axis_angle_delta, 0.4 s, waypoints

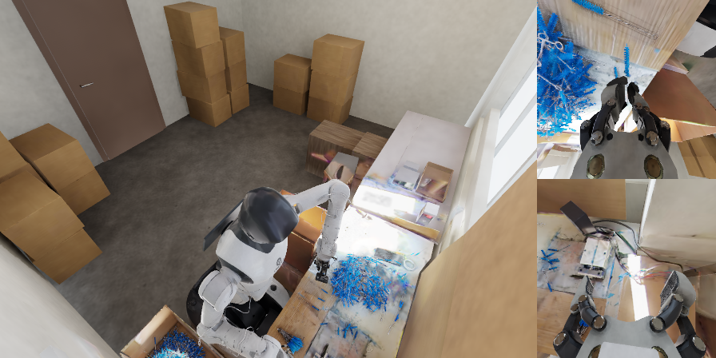R 463 -249 195, 82 12 -57, 14 -99 0, 120. L 242 303 62, 0 0 -100, -95 -30 0, 1. Camera 426 -495 1540, -41 59 -69, 82 58 0

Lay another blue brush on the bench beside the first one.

left position: -2.2 4.9 -4.0; rotation: -0.08 0.08 0.99 2.7; gripper: 0.0
